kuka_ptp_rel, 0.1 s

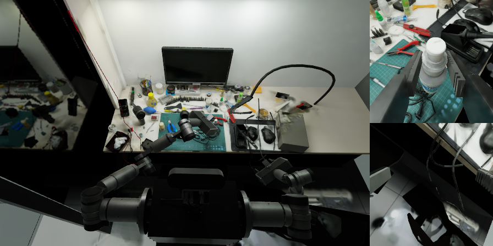R joints 114 -60 -73 -141 44 130 -19, 312 -398 131, 57 0 -82, 49 -80 34, 92. L joints -136 -113 145 -74 -16 67 -16, 549 -132 209, 47 -61 -64, -79 -61 1, 25. Camera -147 21 1200, 57 3 -82, 3 -100 -1

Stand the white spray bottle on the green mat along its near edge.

L: PTP_REL {A1 -0.04, A2 -0.03, A3 0.08, A4 -0.44, A5 0.04, A6 0.28, A7 -0.16}
L: GRIP(0.0)
